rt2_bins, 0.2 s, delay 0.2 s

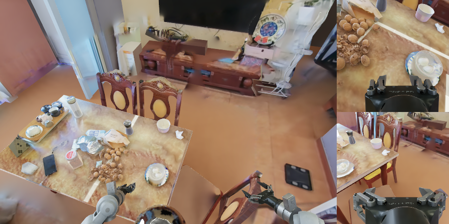R 299 -465 301, 75 31 -58, 38 -92 0, 102. L 397 196 139, 64 -18 -74, 3 -96 27, 56. Camera -50 -9 1263, 68 -4 -73, -4 -100 1

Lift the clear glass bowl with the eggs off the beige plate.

0 128 128 128 128 128 128 0 140 110 124 120 138 138 146
